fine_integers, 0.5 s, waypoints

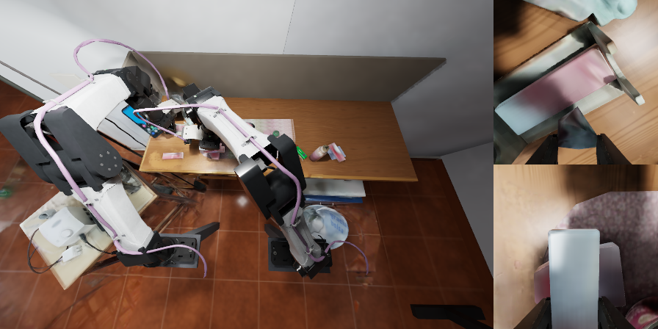R 377 110 74, 0 24 -97, 100 4 1, 27. L 467 299 54, 6 -8 -99, -57 -82 3, 23. Camera 136 -45 579, 31 1 -95, 3 -100 0
37693,11008,7429,-20455,-21378,-2618,2706,46721,29891,5401,29402,-9122,1294,2280

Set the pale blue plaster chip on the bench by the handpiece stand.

38023,10510,6682,-20465,-21298,-2496,2296,41711,31580,7369,29595,-9159,1504,1788
